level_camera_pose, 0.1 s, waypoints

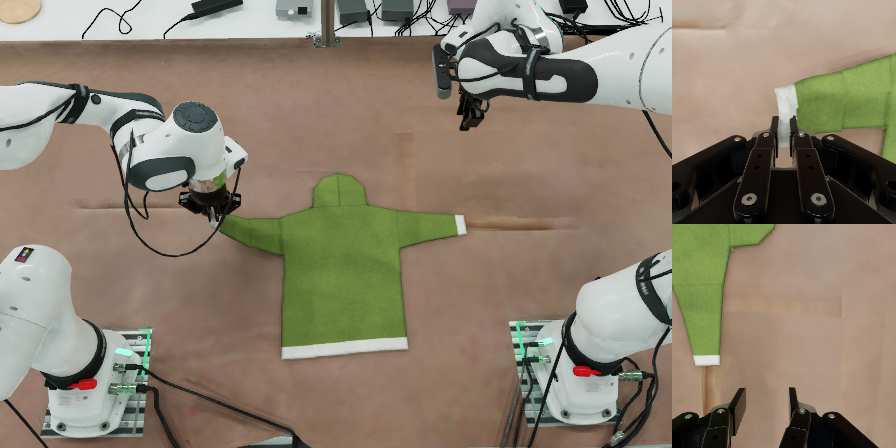R 302 895 725, 0 100 -1, -1 1 100, 43. L -268 994 522, -11 99 0, 99 11 3, 12. Camera 1125, 1 89 45, 100 -1 0
R575724431500600499499501600043 L433748381489599500599511503012

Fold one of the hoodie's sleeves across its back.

R576724431500600499499501600043 L431748381489599499599511503000
